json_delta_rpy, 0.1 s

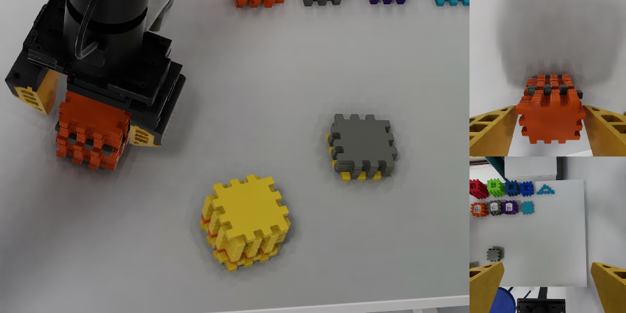R 276 -352 301, 46 1 -89, 0 -100 -2, 94. L 253 122 40, 1 -1 -100, -43 -90 0, 68. Camera -247 215 721, 54 -24 -81, -15 -97 19

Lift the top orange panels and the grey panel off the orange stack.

{"left": {"rotation": {"roll": 0.0, "pitch": -0.2, "yaw": 0.0}, "grip": 0.66}}
